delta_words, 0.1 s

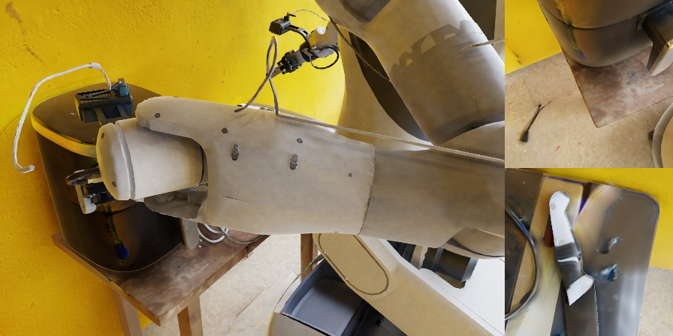R 71 379 1179, -70 59 40, 48 -2 88, 126. L -190 336 511, -41 59 70, 87 2 50, 126. Camera 619, 0 52 85, 100 0 0

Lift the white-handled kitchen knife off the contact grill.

R down 4 near 1 ccw 1 close 11 L right 7 up 6 away 9 cw 2
